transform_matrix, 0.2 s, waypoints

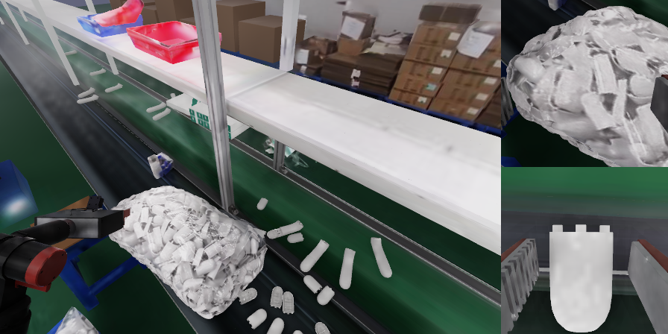R 151 -526 21, 21 -20 -96, -67 -74 0, 47. L 512 382 311, 76 0 -65, -1 -100 -1, 70. Base. Camera 104 -2 828, 75 1 -66, 0 -100 -1
right matrix: 0.710 -0.672 0.213 0.151 -0.642 -0.741 -0.196 -0.526 0.290 0.002 -0.957 0.021; gripper: 0.047
left matrix: 0.651 -0.012 0.759 0.512 -0.014 -1.000 -0.004 0.382 0.759 -0.008 -0.651 0.311; gripper: 0.070
base: 0.000 0.000 0.000

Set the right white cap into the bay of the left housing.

right matrix: 0.707 -0.676 0.208 0.150 -0.647 -0.737 -0.198 -0.527 0.287 0.006 -0.958 0.018
left matrix: 0.651 -0.012 0.759 0.512 -0.015 -1.000 -0.003 0.382 0.759 -0.009 -0.651 0.311
